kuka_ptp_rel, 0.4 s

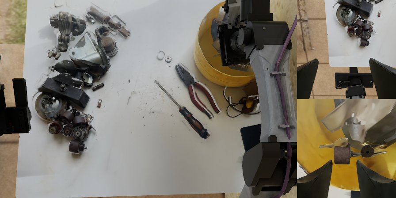R joints -1 120 113 -65 -3 -8, 444 -237 131, 32 4 -95, 13 -99 0, 40. L joints 12 85 110 -86 5 11, 274 282 305, 49 2 -87, 1 -100 -2, 87. Camera 148 -6 953, 22 -1 -97, -3 -100 0

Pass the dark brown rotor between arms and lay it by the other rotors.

R: PTP_REL {A1 0.04, A2 0.30, A3 -0.73, A4 1.04, A5 0.01, A6 0.04}
R: GRIP(39.8)
